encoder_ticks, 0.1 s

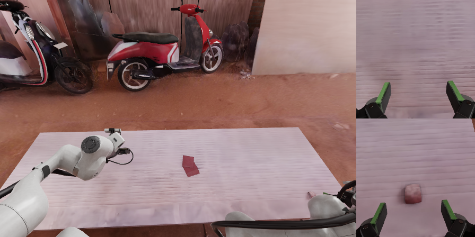R joints -94 42 18 -89 35 131 -101, 263 -1001 143, 63 -1 -78, 0 -100 1, 90. L joints -31 -39 26 -154 33 143 -27, 460 270 340, 47 0 -88, 1 -100 0, 91. Camera -81 -31 1159, 70 -5 -71, -4 -100 2
982,2524,2258,1040,2450,3540,894,90,1695,1609,2345,296,2419,3677,1746,91

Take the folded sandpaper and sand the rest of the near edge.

981,2530,2259,1037,2451,3538,890,91,1695,1609,2345,296,2419,3677,1746,91
